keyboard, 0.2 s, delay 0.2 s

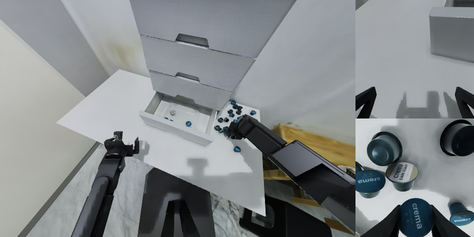R 361 604 234, -6 99 -8, 81 0 -59, 35. L -252 513 178, -9 54 84, 99 15 1, 99. Base. Camera 655, 2 86 51, 100 -3 0

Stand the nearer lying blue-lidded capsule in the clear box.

R> a13 r22 s4 i3 q11 l1 x4
